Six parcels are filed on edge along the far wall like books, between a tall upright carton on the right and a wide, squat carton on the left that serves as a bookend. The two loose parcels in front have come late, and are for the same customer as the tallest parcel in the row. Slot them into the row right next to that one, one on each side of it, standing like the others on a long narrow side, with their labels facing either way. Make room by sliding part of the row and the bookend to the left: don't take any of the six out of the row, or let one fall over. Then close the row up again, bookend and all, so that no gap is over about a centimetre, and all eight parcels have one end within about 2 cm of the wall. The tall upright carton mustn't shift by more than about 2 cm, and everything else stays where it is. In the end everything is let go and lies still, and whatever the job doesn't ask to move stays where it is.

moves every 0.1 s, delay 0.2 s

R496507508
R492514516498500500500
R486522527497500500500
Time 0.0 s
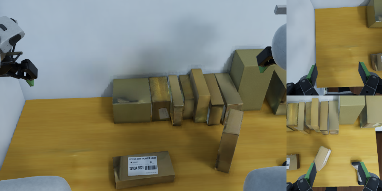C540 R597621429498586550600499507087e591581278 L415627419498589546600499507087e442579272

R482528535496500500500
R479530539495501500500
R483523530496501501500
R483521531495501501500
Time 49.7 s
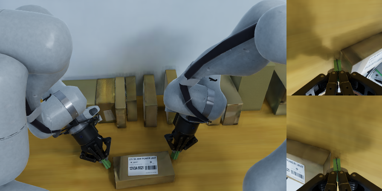C540 R530716427472594479591533525000e580563377 L473716418552580470585451517000e443564371

R500500497
hold
hold
hold
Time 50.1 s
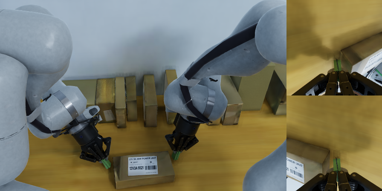C540 R531716427472594479591533525000e580562377 L473716418552580470585451517000e443564371

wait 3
R496500500 L504500500
R492501499 L508500501
R488501499 L512500502
R485501499 L514501502
R483502500 L515501502
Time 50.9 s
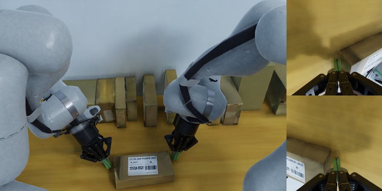C540 R530716426472594478591533525000e580562377 L474715418552580470585450516000e444564371

R483502501 L514502502
R480502501 L516502502
R478502501 L518502502
R475502500 L521502503
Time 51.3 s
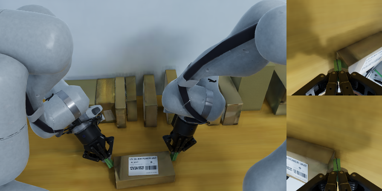C540 R529715425473594478591532525000e580562376 L476715418553580471585450516000e444564371

R473501500 L524501503
R470501499 L526501503
R470501499 L526501503
R470501499 L526501503
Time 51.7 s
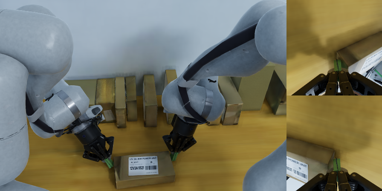C540 R529715425473594478592532524000e580562376 L476715418552580471585450516000e444564371

R470501500 L526501503
R470501499 L526501503
R470501500 L526501503
R470501500 L526501503
R470501500 L526501503
R470501499 L526501503
R470493500 L525493503
R470485499 L525485503
R466473499501501502500 L521474506505502502500
R462463496501503502500 L516463507512505502500
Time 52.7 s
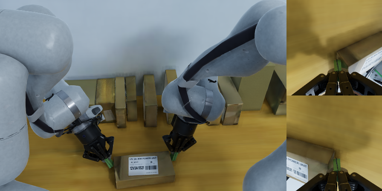C540 R529715426473594479592531524000e580562375 L476715418552580471585450516000e444564371

R458462494500505502500 L513460506517508502500
R456464492500507503500 L511461500519510501500
R455469491500508504500 L511465495520512501500
R455473491500508504500 L511471492520513500500
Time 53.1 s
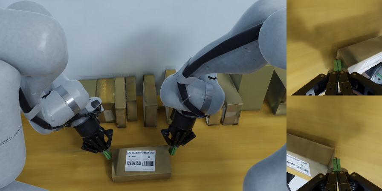C540 R528709427474595480593530521000e579560370 L474711424550584479587451510000e442561366

R454475493500509504500 L512475491521513500500
R455476495500509505500 L513477492521513499500
R455476497500509505500 L514479493521512497500
R455476498500509505500 L516480493520512497500
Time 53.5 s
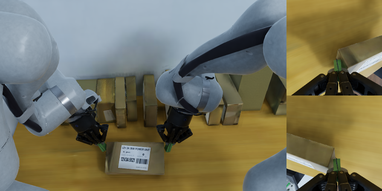C540 R523701424474595483595529512000e577557361 L469703428545589496588454489000e439556354

R455476499500509505500 L517482493520513496500
R455477499500509505500 L517483494520513496500
R454477500501509505500 L518484494520514495500
R454477500501509506500 L519484495520514494500
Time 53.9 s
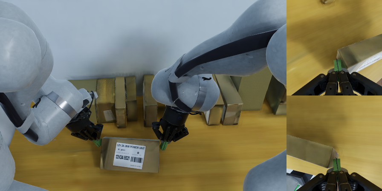C540 R519697423473595486596528503000e576556356 L466699430546588513587459471000e437555347

R453477501504509505500 L519484495517514494500
R453477501508509505500 L520484495513514494500
R453478502514510503500 L520485495508514494500
R453478502519509501500 L521485495503514494500
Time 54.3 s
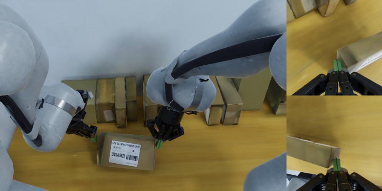C540 R515694422472595488596528496000e575555352 L462697433548584525583466456000e436554344

R453478501522509500500 L522485496500514493500
R453478501524508499500 L523485497499516494500
R452477502524507498500 L523486498498516494500
R451477503524507499500 L523489497498517494500
